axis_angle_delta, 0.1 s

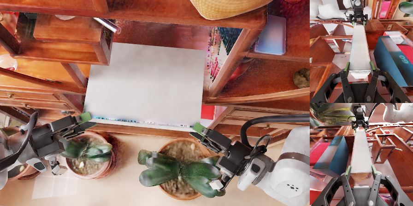R 332 -113 436, 47 88 -1, 0 1 100, 72. L 335 183 435, 48 -88 -1, -1 0 -100, 71. Camera 164 -16 1291, 27 2 -96, 9 -100 0

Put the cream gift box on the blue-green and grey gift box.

right position: 0.2 0.1 0.4; rotation: 0.94 -0.11 -0.32 0.8; gripper: 3.4
left position: 0.2 0.0 0.3; rotation: -0.56 -0.76 0.32 0.6; gripper: 3.2
